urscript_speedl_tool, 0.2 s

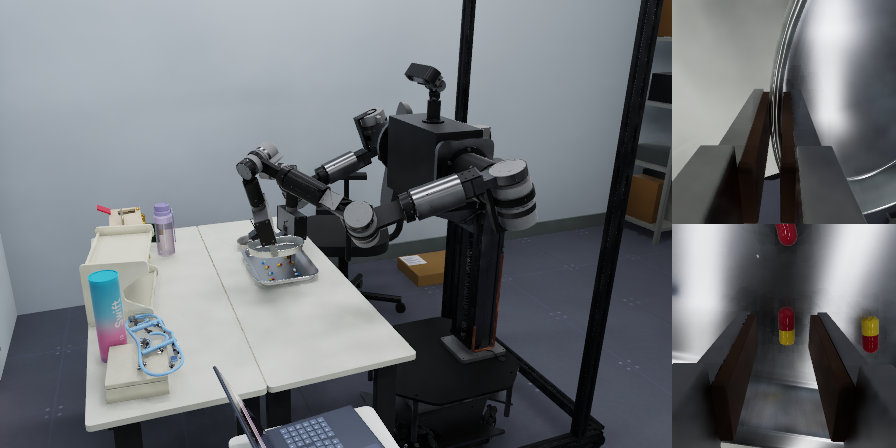R -154 801 1870, -4 100 -2, -50 0 87, 21. L -183 683 1628, 19 94 29, -20 -25 95, 5. Camera 829, 0 34 94, 100 0 0

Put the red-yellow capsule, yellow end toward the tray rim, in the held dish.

speedl(in_tool([-0.003, 0.001, 0.008, 0.00, 0.00, -0.01]), a=5) # right
rq_move(184) # right
speedl(in_tool([0.000, 0.000, 0.000, 0.00, 0.00, 0.00]), a=5) # left
rq_move(255) # left
